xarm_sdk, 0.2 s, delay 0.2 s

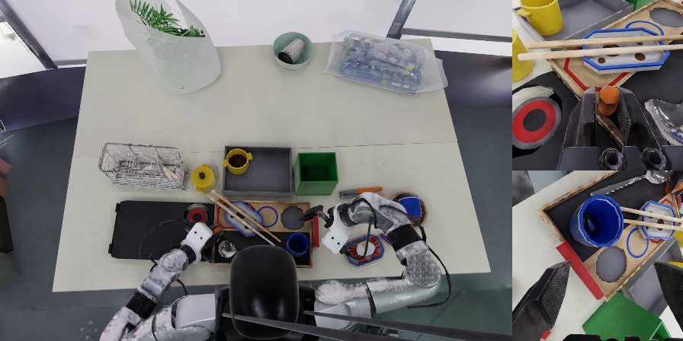R 202 -137 129, -3 61 -79, 53 68 51, 76. L 218 112 62, 62 -61 -50, -70 -71 0, 16. Camera -26 20 1103, 37 -1 -93, -3 -100 0
right.set_servo_cartesian([202.2, -136.8, 128.5, 147.3, -20.2, 154.7])
right.set_gripper_position(786)
left.set_servo_cartesian([217.6, 111.9, 62.4, 179.9, -60.2, -44.5])
left.set_gripper_position(169)

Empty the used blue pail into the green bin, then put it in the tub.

right.set_servo_cartesian([200.6, -133.1, 134.9, 146.0, -34.5, 140.2])
right.set_gripper_position(787)
left.set_servo_cartesian([217.6, 112.0, 62.3, 179.9, -60.2, -44.4])
left.set_gripper_position(111)
